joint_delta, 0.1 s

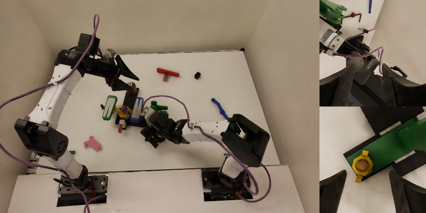R joints 57 91 44 -4 6 5, 209 -9 42, 43 47 -77, 76 -65 2, 72. L joints -17 97 104 -65 45 -54, 306 67 322, 15 -79 -60, 32 -53 78, 46. Camera -169 -24 945, 51 -1 -86, -4 -100 -1

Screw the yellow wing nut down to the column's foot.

R496492489559461470501 L500500500500500500501
